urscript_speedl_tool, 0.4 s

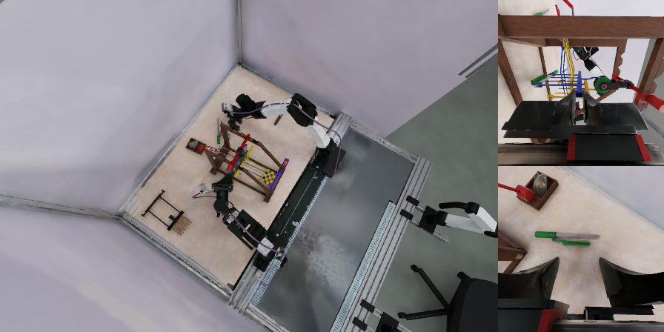R -113 1257 633, -84 53 -9, -9 2 100, 85. L -90 1149 298, -2 0 100, 1 -100 0, 12. Camera 1298, 1 96 28, 100 -1 0

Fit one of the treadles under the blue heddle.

speedl(in_tool([-0.001, 0.000, 0.000, 0.01, 0.00, 0.00]), a=5) # right
rq_move(8) # right
speedl(in_tool([0.000, 0.001, 0.001, 0.00, 0.00, 0.00]), a=5) # left
rq_move(255) # left
